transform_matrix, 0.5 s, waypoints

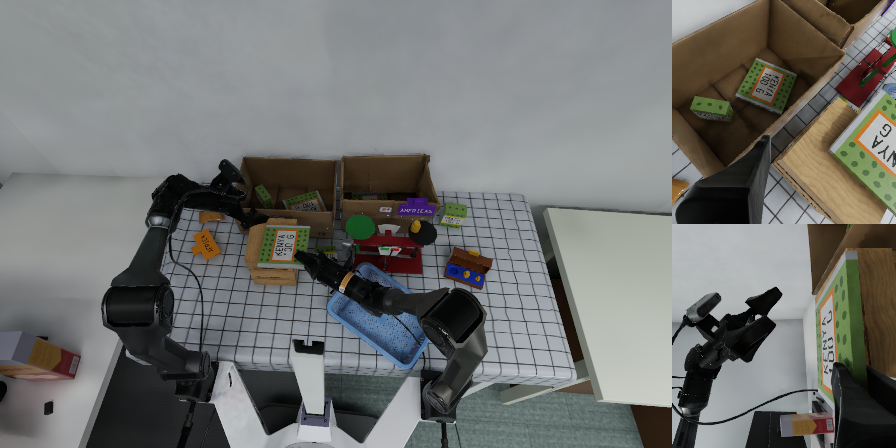R 276 68 188, 49 87 -9, -4 -9 -100, 9. L 379 203 249, 40 -55 -73, -71 -69 14, 100. Camera -155 -40 1026, 54 3 -84, 7 -100 2
right matrix: 0.873 -0.036 0.487 0.276 -0.488 -0.085 0.869 0.068 0.010 -0.996 -0.092 0.188; gripper: 0.009
left matrix: 0.586 -0.708 0.395 0.379 -0.463 -0.692 -0.553 0.203 0.665 0.141 -0.733 0.249; gripper: 0.100

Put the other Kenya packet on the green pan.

right matrix: 0.622 -0.007 0.783 0.306 -0.782 -0.054 0.621 -0.064 0.038 -0.999 -0.039 0.226; gripper: 0.000
